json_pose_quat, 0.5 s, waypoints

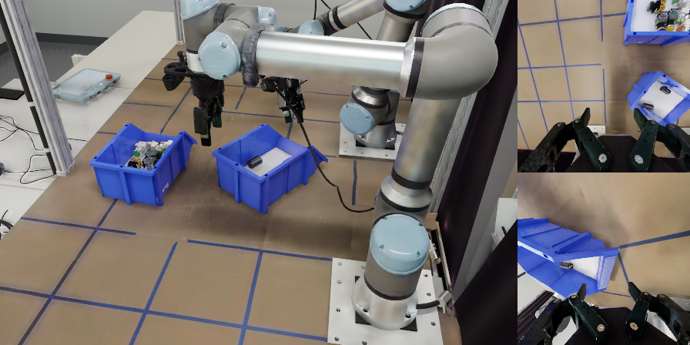R 283 -252 117, -27 56 -78, -38 -81 -45, 88. L 443 200 326, -3 4 -100, -3 -100 -4, 87. Camera 177 1078 901, 14 -79 -60, -98 -17 0
{"right": {"position": [0.283, -0.252, 0.117], "rotation": [0.270, -0.933, 0.149, 0.188], "gripper": 0.088}, "left": {"position": [0.443, 0.200, 0.326], "rotation": [0.022, -1.000, 0.015, 0.017], "gripper": 0.087}}

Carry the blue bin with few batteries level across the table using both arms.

{"right": {"position": [0.240, -0.222, 0.085], "rotation": [0.342, -0.902, 0.180, 0.192]}, "left": {"position": [0.430, 0.062, 0.185], "rotation": [0.003, -0.964, 0.266, 0.000]}}
